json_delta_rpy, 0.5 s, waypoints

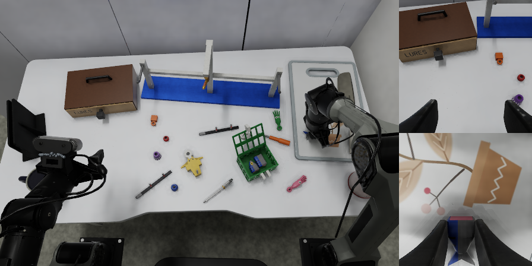R 355 -328 30, 5 -29 -96, -98 -18 0, 24. L 223 291 222, 74 -8 -66, -11 -99 0, 61. Camera 3 -5 844, 40 4 -92, 0 -100 -4

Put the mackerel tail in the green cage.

{"right": {"position": {"x": -0.6, "y": 0.1, "z": 3.5}, "rotation": {"roll": 0.0, "pitch": -0.2, "yaw": 0.6}, "grip": 0.00}, "left": {"position": {"x": -0.2, "y": 0.1, "z": -0.2}, "rotation": {"roll": 0.0, "pitch": 0.1, "yaw": 0.0}, "grip": 0.60}}
